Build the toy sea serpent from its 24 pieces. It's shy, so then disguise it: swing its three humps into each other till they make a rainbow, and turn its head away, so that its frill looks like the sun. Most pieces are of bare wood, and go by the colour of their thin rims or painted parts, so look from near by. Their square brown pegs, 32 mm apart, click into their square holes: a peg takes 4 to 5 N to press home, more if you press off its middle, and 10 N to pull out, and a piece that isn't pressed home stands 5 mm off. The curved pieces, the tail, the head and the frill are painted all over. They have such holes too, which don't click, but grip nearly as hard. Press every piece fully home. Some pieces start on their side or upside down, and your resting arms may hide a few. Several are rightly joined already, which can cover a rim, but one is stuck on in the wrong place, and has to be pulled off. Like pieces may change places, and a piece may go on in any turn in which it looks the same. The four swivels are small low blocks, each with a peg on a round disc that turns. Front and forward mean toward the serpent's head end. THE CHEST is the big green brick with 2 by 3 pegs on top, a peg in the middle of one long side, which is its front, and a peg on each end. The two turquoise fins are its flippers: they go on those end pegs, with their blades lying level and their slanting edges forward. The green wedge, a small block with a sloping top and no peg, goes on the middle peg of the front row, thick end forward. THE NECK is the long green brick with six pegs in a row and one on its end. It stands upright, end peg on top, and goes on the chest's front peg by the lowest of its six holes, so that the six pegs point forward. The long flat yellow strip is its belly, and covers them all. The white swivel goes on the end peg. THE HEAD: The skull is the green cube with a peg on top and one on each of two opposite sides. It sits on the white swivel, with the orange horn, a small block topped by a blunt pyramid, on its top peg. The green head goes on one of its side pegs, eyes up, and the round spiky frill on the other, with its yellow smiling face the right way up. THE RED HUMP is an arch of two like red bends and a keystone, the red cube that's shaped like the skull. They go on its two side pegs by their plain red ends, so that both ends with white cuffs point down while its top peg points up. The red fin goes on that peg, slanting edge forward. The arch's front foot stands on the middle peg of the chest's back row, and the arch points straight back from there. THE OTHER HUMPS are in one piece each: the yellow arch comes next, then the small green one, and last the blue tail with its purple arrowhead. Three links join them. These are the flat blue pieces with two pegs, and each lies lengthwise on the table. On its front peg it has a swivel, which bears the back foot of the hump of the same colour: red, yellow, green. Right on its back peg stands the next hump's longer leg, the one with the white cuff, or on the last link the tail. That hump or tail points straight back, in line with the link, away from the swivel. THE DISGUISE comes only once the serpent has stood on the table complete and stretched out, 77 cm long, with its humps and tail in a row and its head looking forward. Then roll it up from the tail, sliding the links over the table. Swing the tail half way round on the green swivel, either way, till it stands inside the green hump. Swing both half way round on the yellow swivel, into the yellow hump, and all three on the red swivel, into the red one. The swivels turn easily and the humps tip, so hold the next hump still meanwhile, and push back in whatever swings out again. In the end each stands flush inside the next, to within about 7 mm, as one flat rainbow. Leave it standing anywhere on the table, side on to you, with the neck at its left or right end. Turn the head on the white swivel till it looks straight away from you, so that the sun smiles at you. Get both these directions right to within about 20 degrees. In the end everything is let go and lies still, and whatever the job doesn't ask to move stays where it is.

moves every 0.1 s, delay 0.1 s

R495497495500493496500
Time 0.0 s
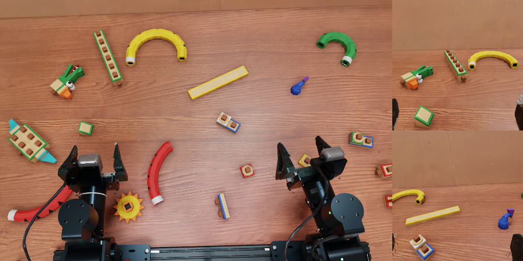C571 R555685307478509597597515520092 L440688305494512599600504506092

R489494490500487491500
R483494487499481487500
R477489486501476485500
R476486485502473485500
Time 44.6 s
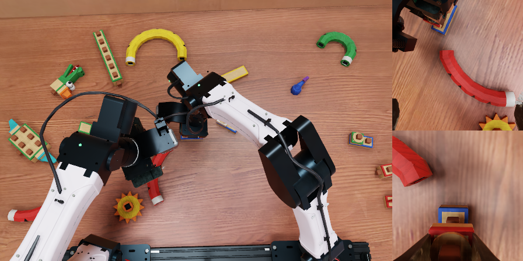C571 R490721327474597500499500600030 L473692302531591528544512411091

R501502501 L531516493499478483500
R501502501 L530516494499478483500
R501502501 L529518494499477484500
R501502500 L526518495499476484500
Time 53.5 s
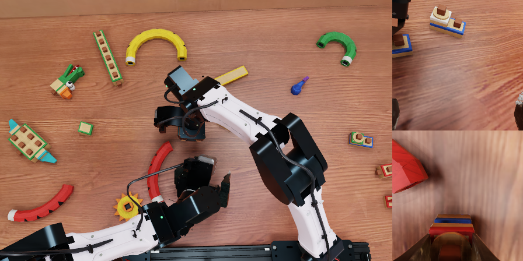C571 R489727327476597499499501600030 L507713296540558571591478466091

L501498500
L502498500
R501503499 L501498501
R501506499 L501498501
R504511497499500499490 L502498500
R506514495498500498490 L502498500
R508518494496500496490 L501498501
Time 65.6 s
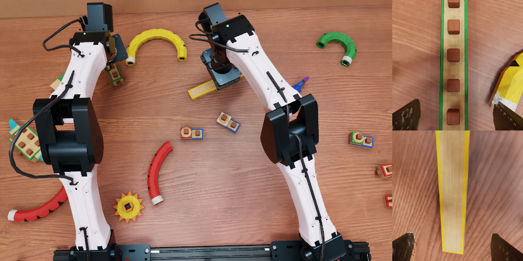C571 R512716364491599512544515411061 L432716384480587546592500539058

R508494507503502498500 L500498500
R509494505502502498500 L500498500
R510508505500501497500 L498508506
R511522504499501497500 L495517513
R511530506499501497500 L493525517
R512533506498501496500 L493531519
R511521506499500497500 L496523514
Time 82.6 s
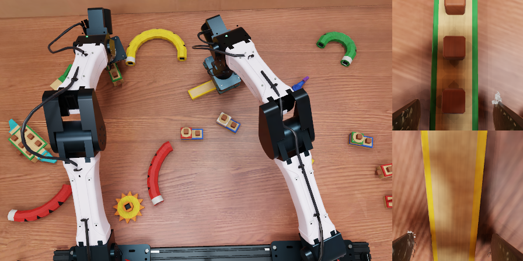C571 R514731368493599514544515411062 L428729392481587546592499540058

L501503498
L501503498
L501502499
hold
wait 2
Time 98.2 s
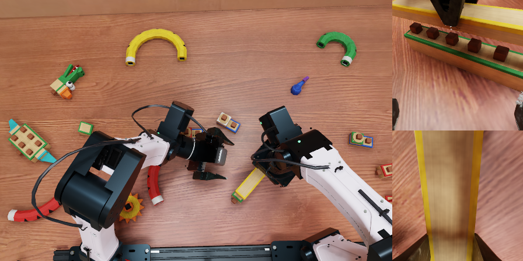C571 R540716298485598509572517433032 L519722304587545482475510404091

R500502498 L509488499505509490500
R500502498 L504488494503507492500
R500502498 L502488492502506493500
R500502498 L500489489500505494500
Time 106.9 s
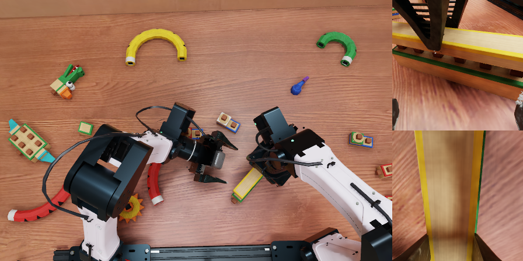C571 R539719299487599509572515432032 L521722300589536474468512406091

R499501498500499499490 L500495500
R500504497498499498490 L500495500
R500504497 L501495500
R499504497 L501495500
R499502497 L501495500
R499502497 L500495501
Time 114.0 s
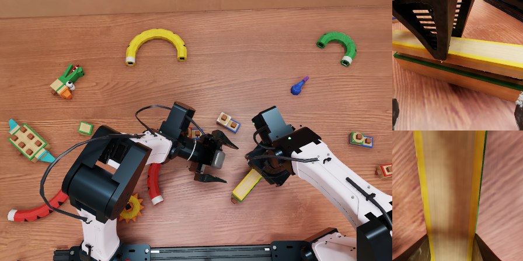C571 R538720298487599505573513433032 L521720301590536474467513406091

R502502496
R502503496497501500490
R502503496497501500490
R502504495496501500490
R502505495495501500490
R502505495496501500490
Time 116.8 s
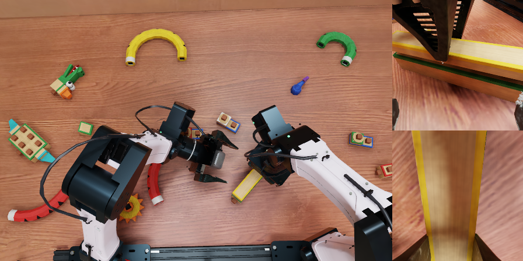C571 R539721298487599503574512433031 L521720301590536474467513406091

R505507492495502499490
R505508492495502498490
R505508492495502498490
R505508492495502498490
R505508492495502498490
R505508492495502498490
R505508492495502498490
R505508492495502498490
R505508492495502498490
R505508492495502498490
R505508492495502498490
R505508492495502498490
R505508492495502498490
R505508492495502498490
R505508492495502498490
R502500497499501500490
R499493502503500501490
R500491502504501502490
R500489502504501502490
R500489502504501502490
R500489502504501502490
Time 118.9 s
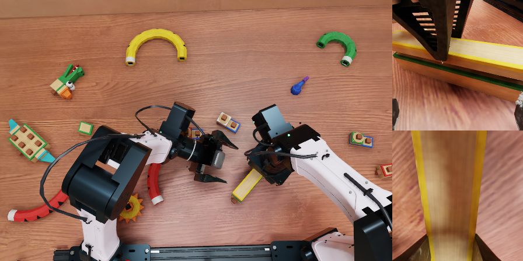C571 R539720298487599502574511433031 L521720301590536474467513406091

R500493501502501501490
R501497500
R501499500500501500490
R502500498
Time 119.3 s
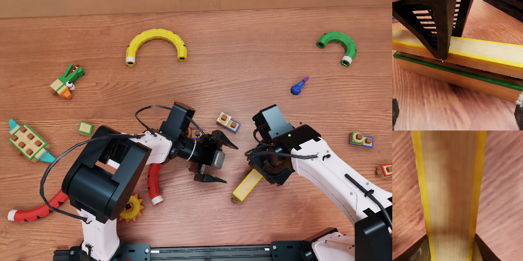C571 R539720297487599502574511433031 L521720301590536474467513406091

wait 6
R500498501
R499498501
R499498501
R500498501
R500498501
R500498501
R499498500
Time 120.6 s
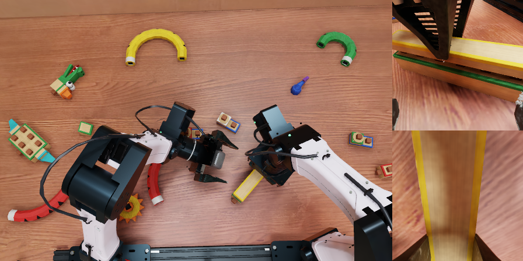C571 R539721297487599501573510433031 L521720301590536474467513406092

R499499501
R499500501
R499501500
R500502500499500500490
R500503500
R499504500
R500505500
R500505500498500499490
R500505499
R500505499
R500504500
R500503500
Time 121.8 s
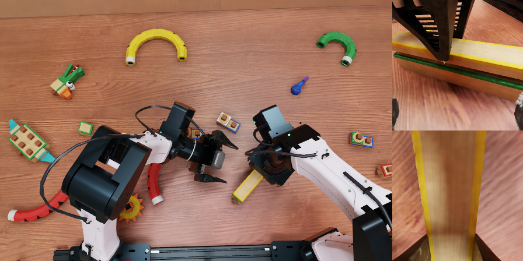C571 R539721297487599501573510433031 L521720301590536474467513406092

R500503500
R500503500
R500503500
R500503500
R500502500
hold
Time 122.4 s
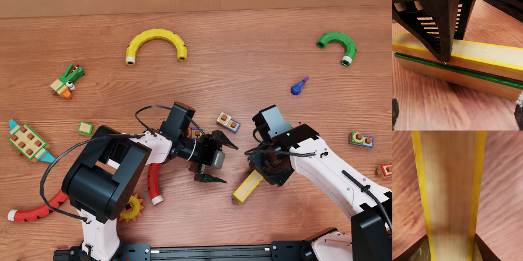C571 R539722297488599500573509433031 L521720301590536474467513406092

hold
R500503500
R501505499500500498490
R503509495499500497490
R505512493498500496490
R507515490496500495490
R509518488495500494490
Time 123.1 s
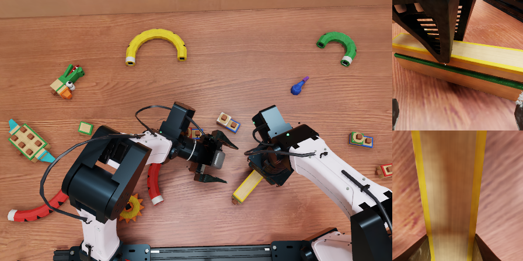C571 R539722297488599500573509433031 L521720301590536474467513406092

R510519486494500494490
R512521483493500493490
R513524481492500492490
R515526479491500491490
R516527477490500491490
R517527476490500490490
R518527475490500490490
R519529473489500489490
R521530471488500488490
R522532468487500488490
R522531469487500488490
R522529470486500488490
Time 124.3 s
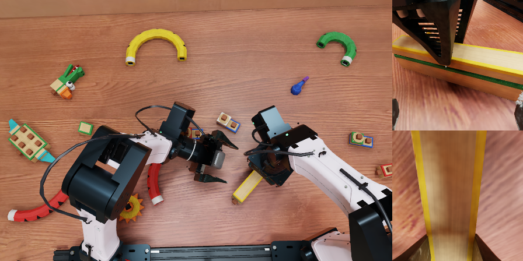C571 R539724297488599500573508433031 L521720301590536474467513406092

R500500500500500500490
R500500500500500500490
R501504493
R501504492
R502504492
R503504492
R503504492
R503504492
R502504492
R502504493498500499532
R502504494498500499532
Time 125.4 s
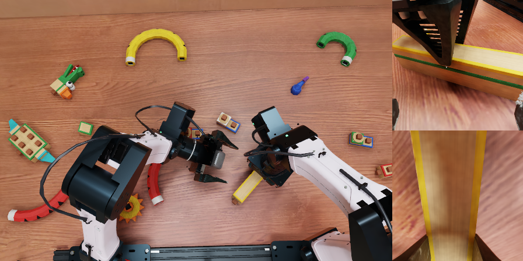C571 R539724297488599500573509432034 L521720301590536474467513406092

R501503495499500499526
R498498502
R497497504
R497497504
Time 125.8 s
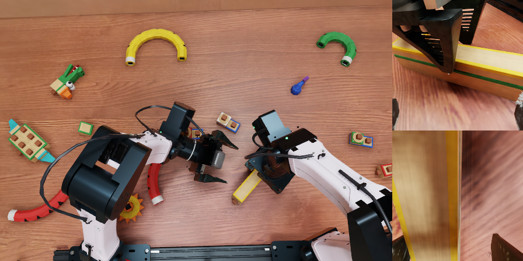C571 R540725294489599497573506432062 L521720301590536474467513406092

R497497504
R496478511505499502500 L485487509501496502500
R494460518508499503500 L469474519502491503500
R493451522510499504500 L461470529505489503500
R492450525512499505500 L461476532507489504500
R495455519510499504500 L464484530507490505500
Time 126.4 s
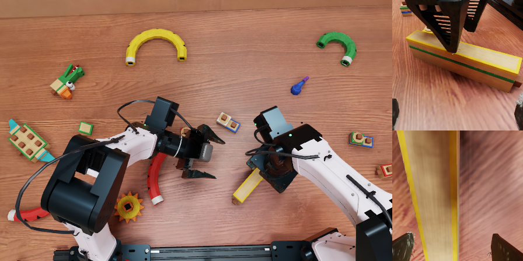C571 R541718294489599497573506431062 L511713303590538479475505403092

R497464517508498503500 L474489526508493504500
R497462517508498503500 L473489526508492504500
R498458516508498503500 L468490525506491506500
R498454516509498503500 L461489527504490507500
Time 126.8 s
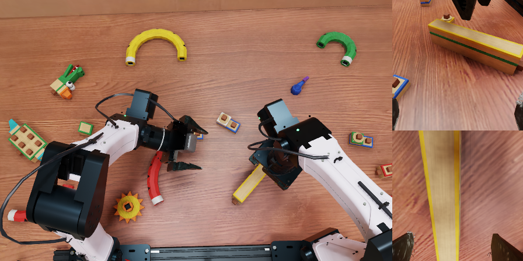C571 R541709294490599496572505431062 L499710309589543489486504401092

R497460517510498504500 L470490525506493506500
R498476513507498503500 L470492525506493506500
R499490508503498501500 L466492524504492507500
R500497504501499500500 L459491527504490508500
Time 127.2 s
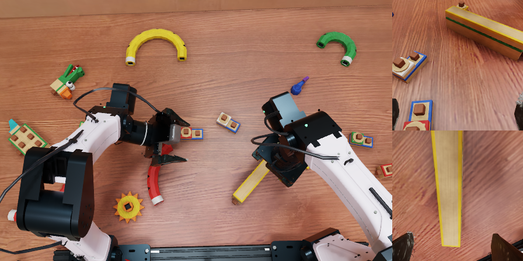C571 R542704295489599498573506432062 L489708314588548496496501400092

R500497504 L469493524505492506500
R500497504 L468495522504492507500
R500497505 L464497521501492507500
R500497504 L456498525500490508500
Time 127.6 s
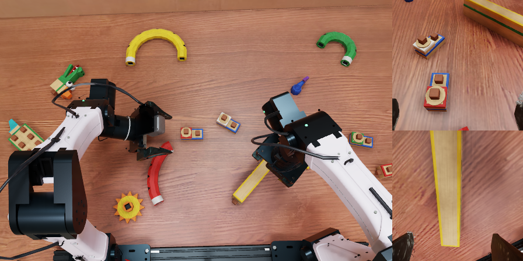C571 R542704295489599498573506432062 L480706318585552504504500400092

R500497504 L467500522502493507500
R500497504 L467505520499493507500
R499497504 L464508519496492508500
R499497504 L455508523496489508500
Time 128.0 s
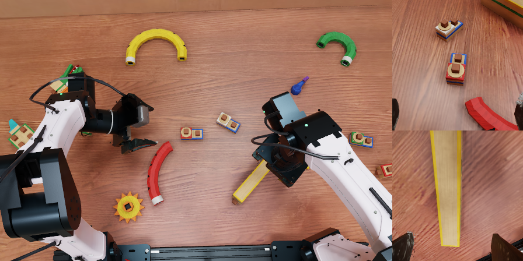C571 R542704295489599498573506432062 L468704324581557512515499401092

R500497504 L465508519497492507500
R500497504 L465507518497492507500
R500497504 L463506519496491507500
R500497504 L455505522496489508500
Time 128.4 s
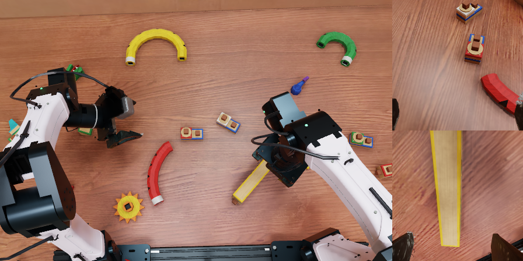C571 R542704295489599498573506432062 L458704328577562518523498403092

R499497504 L464506517496492507500
R499497504 L464506517496491507500
R499497504 L461506518495490507500
R499497504 L453505521494488507500
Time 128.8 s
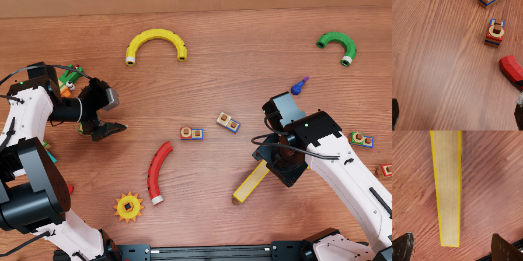C571 R542704295489599498573506432062 L448703333571567523532499405092

R499497504 L463507516495490506500
R499497504 L463508516495490506500
R499497504 L461508517494489506500
R499497504 L453507521494487507500
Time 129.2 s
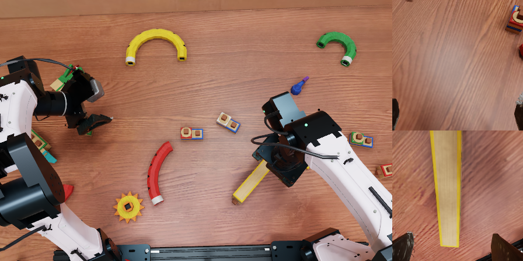C571 R542704295489599497573506432062 L435702339564571529542499409092

R499496504 L462508515494489505500
R499497503 L462510514494489505500
R500498502 L459510516493489506500
L452511519493487507500
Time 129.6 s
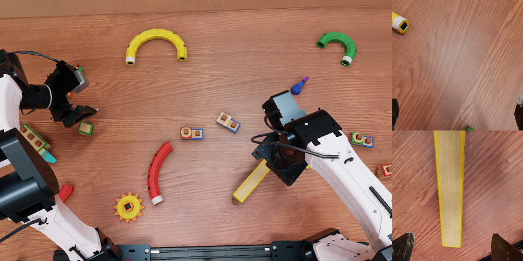C571 R542704295489599498573507432062 L424702343557575533551500414092

L462511514494489505500
L462512513494489505500
L459513515494488505500
L451514518494486506500
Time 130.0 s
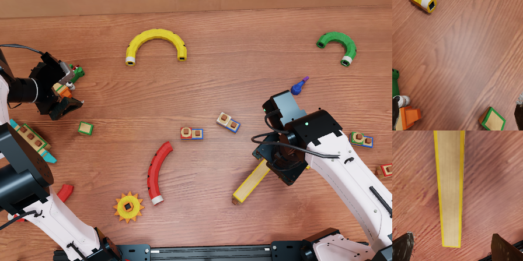C571 R542704296489599498573507432062 L415702348550579536558501419092

L461514512493488505500
L461516512493488505500
L459518514493488506500
L453520517494486506500
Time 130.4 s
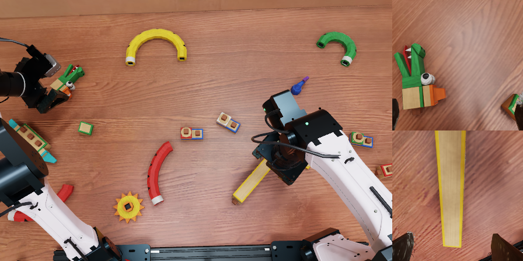C571 R542703296489599499573507432062 L404703352542582538566501425092

L461520511494488505500
L476528504493491502500
L488533500493494500500
L492537500493495499500
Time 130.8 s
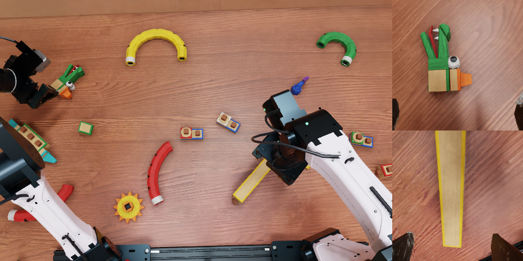C571 R542703296489599499573507432062 L395707356535585539573502431092

L494539499493496499500
L497539496492496498500
L498536496493497498500
L498529497494497499500
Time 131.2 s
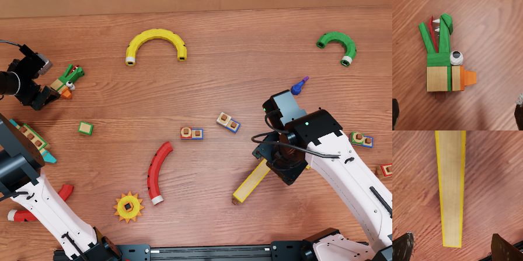C571 R542703296489599499573507432062 L395712356535586538574500432092

L497522499495498500500
L495517500496498500500
L494514502497498501500
L493511504498498501500
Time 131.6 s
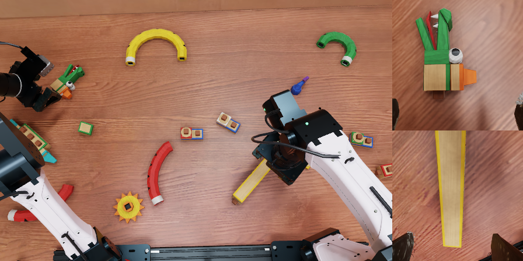C571 R542703296489599499573507432062 L394714356534586537574500433092

L493509505499498501500
L493509505
L493510505
L493510505
L493509505
L493510505
L494510505
L494510505
L494510504
L493510504
L494510504
L494510505
L494510505
L494510505
L495507503
L498503501500499500500
L500500500
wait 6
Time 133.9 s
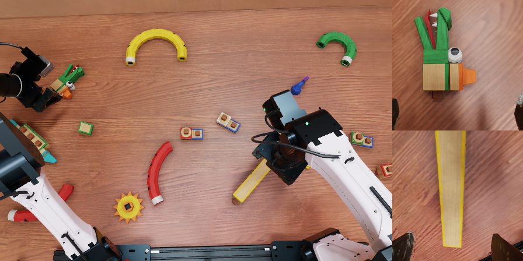C571 R542703296489599499573507432062 L395714356534586537574499433092

hold
hold
L502514502499500500500
L504529503497499499500
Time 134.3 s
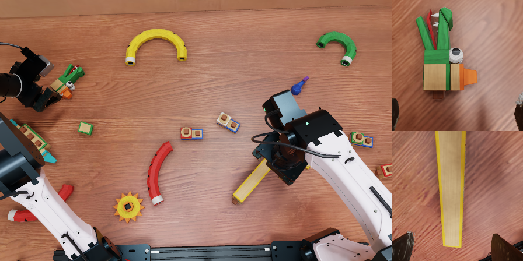C571 R542703296489599499573507432062 L394715356534586538575500434092

L504527501496499498500
L505533503495498498500
L506539505495498499500
L506541502494498498500
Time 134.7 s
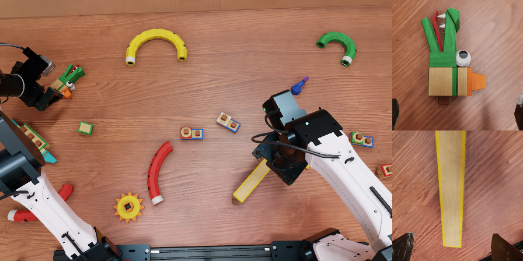C571 R542703296489599499573507432062 L394717359532585542576504435092

L508543500492499497500
L508540500493499498500
L507537501494500498500
L508535500494500498500
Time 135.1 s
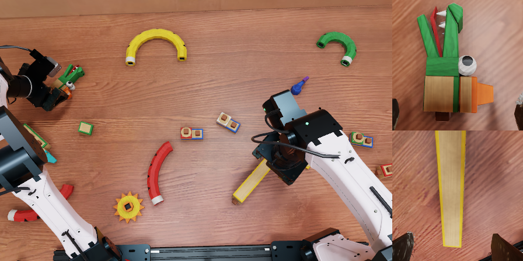C571 R542703296489599499573507432062 L396723361532586541577502436092

L507534500494500498500
L506532499494500498500
L505529499495500499500
L504527500495500499500
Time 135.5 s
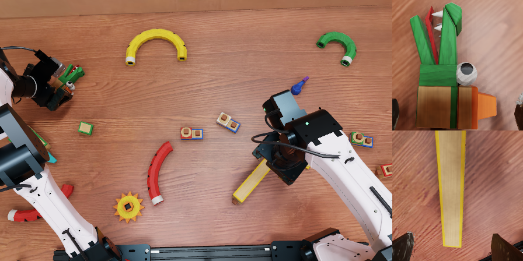C571 R542703296489599499573507432062 L397726362532586541577502436092

L502522500496500500500
L501519501496500500500
L501518500496500500500
L501518500496500500500
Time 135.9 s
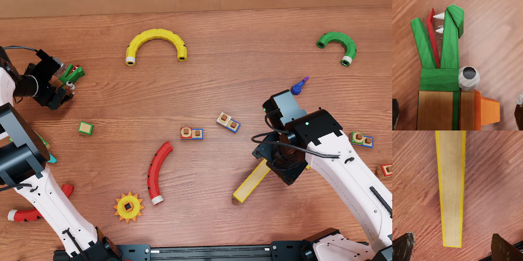C571 R542703296489599499573507432062 L397726363532586541577502436092

L500518500497501500500
L500518500497501500500
L501518500497501500500
L501518500497501500500
L501518500497501500500
L501518499496501499500
L501518499496501499500
L500515500
L499510501
L499508501
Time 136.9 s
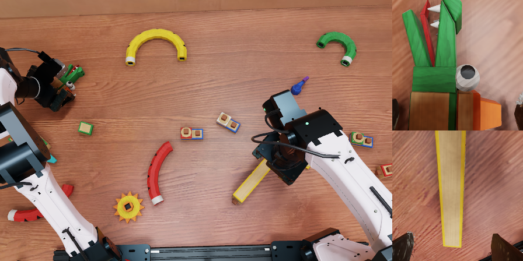C571 R542703296489599499573507432062 L397729362532586539577500436092

L499509501
L500509501
L500509501
L500509501
L500509501
L500509501
L500508500
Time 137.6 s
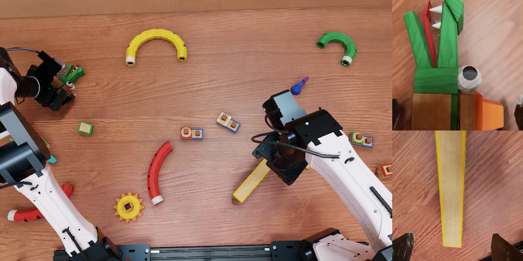C571 R542703296489599499573507432062 L397730363533586539577500436092

L499505500
hold
hold
hold
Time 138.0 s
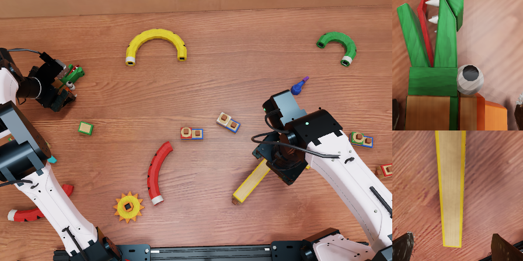C571 R542703296489599499573507432062 L397731363533587538577499436092

hold
L500500500500500501460
L500501500500500501460
L500501499500500500460
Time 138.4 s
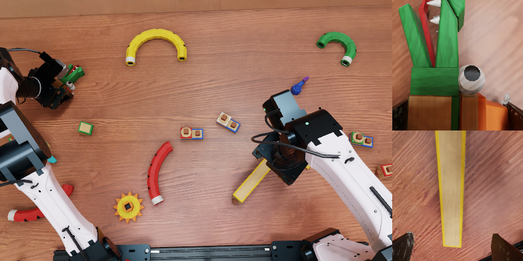C571 R542703296489599499573507432062 L397731363532587538577499436067

L500500499500500500460
L500500500500500500460
L500500500500500500460
hold
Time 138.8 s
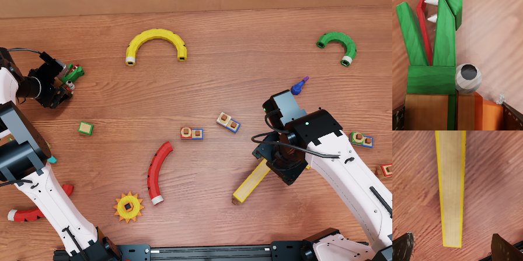C571 R542703296489599499573507432062 L397731363532587538577499436064

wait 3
R497497506501497501492 L499486502502500501490
R493495512502494503492 L497471505504500502490
R493494513502493503500 L497467506505500503490
R492495513502491503500 L495454510508500504490
R490494515502490504500 L495443511509500505490
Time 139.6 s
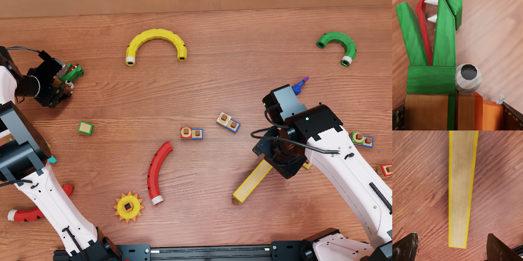C571 R541701299488599501576510436055 L397729362533587536577498436064

R490495513502491504500 L494441512510500505490
R489495515503490505500 L508446505509499501490
R487494519504488506500 L524456495505498496490
R484492524505485508500 L539466486501497491490
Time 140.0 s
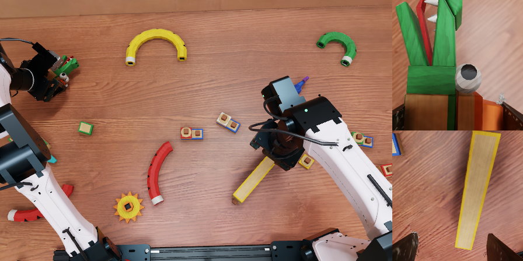C571 R539700304486599503580513442055 L397720364531587540577502436064

R487494518503487506500 L535475488501497490490
R486494517503487506500 L536478489502496489490
R485493519504486507500 L538477490503494488490
R484492523504484508500 L545474489502494486490
